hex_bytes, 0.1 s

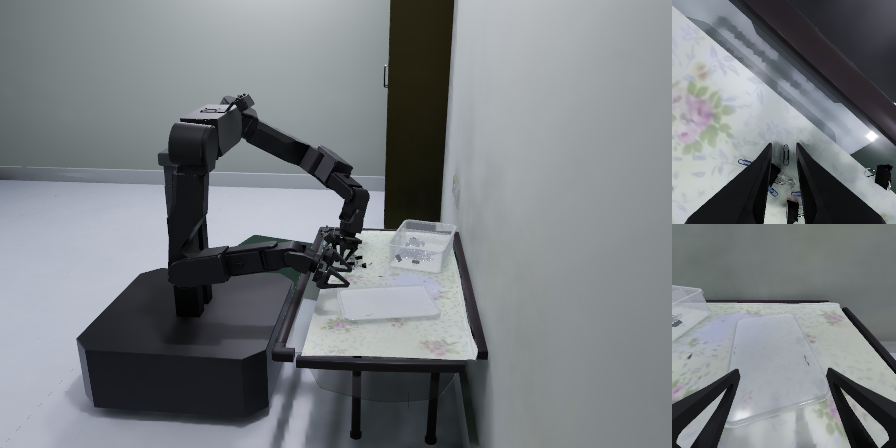R 31 723 1545, 92 37 -10, -10 -1 -99, 99. L 14 809 1856, -26 95 -18, -56 0 83, 27. Camera 828, 0 34 94, 100 0 0

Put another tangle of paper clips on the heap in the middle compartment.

8008008008008008000227EC7FC81B800800800B92
